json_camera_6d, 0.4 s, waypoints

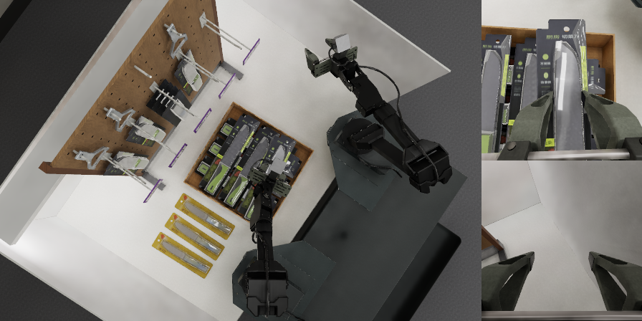R 247 -362 1184, -41 -69 60, 89 -44 12, 69. L 115 31 1315, 25 -44 86, 90 44 -3, 38. Camera 1436, 0 -5 -100
{"right": {"position": [0.247, -0.362, 1.184], "rotation": [-0.181, -0.579, -0.795, 0.892, -0.438, 0.115], "gripper": 0.069}, "left": {"position": [0.115, 0.031, 1.315], "rotation": [0.365, -0.781, -0.507, 0.897, 0.442, -0.034], "gripper": 0.038}}

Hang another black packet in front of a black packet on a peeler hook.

{"right": {"position": [0.247, -0.361, 1.184], "rotation": [-0.180, -0.579, -0.795, 0.892, -0.438, 0.116], "gripper": 0.069}, "left": {"position": [0.034, 0.038, 1.266], "rotation": [0.245, -0.726, -0.643, 0.962, 0.097, 0.256], "gripper": 0.000}}
